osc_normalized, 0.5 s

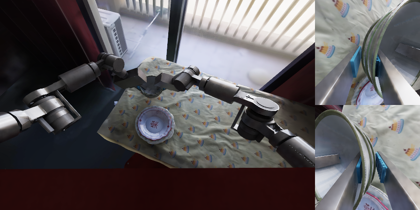R 520 -26 88, 34 38 -86, -2 -91 -42, 20. L 518 81 89, 17 -41 -90, 0 -91 41, 20. Base. Head 0 62. Camera 61 0 749, 47 -1 -89, -1 -100 1

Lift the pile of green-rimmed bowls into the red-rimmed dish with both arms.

[-0.014, 0.005, 0.067, 0.003, 0.003, 0.000, 1.00, -0.015, 0.001, 0.068, 0.002, 0.003, -0.001, 1.00, 0.000, 0.000, 0.000, 0.000, 0.000]
